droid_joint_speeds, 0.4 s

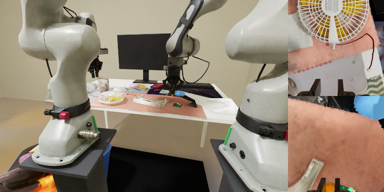R joints -6 16 33 -138 -16 150 32, 436 -66 62, 0 0 -100, 12 -99 0, 15. L joints -5 -9 24 -147 6 139 123, 420 442 164, 0 0 -100, -94 34 0, 26. Camera -405 -28 333, 93 16 -33, 17 -99 0

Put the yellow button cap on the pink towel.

[0.05, 0.20, -0.22, 0.09, -0.13, 0.10, 0.18, 1.00, 0.00, 0.00, 0.00, 0.00, 0.00, 0.00, 0.00, 0.70]
